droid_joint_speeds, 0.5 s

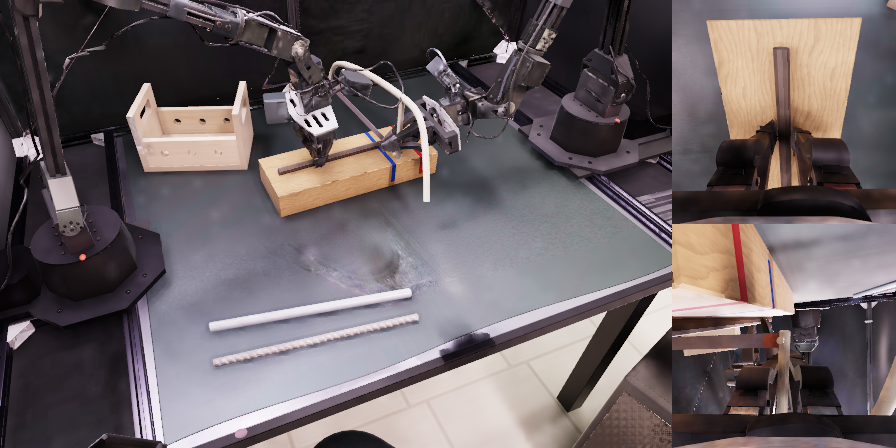R joints -3 12 60 2 -61 6, 38 -41 102, 10 98 -18, -99 12 10, 2. L joints 13 12 18 -1 50 10, 93 68 64, 0 -14 -99, 100 2 0, 12. Camera -619 305 596, 68 -26 -68, -36 -93 -1

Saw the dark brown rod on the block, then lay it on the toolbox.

[-0.16, -0.79, 0.58, -0.22, 0.30, 0.07, 1.00, 0.00, -0.01, -0.01, 0.00, 0.02, -0.01, 1.00]
